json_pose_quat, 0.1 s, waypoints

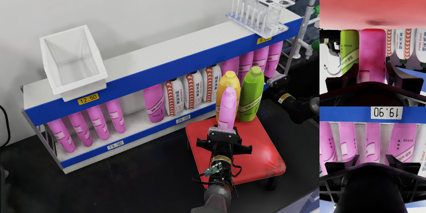R 522 -277 163, 100 4 -5, -4 100 -1, 55. L 332 19 231, 78 -61 -14, 62 79 0, 45. Camera -99 369 905, 67 -22 -71, -41 -91 -10
{"right": {"position": [0.522, -0.277, 0.163], "rotation": [0.688, -0.019, 0.725, 0.009], "gripper": 0.055}, "left": {"position": [0.332, 0.019, 0.231], "rotation": [0.620, 0.246, 0.713, -0.214], "gripper": 0.045}}

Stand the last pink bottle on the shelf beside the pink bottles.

{"right": {"rotation": [0.687, -0.018, 0.726, 0.010], "gripper": 0.054}, "left": {"position": [0.347, 0.088, 0.265], "rotation": [0.648, 0.196, 0.714, -0.179], "gripper": 0.034}}
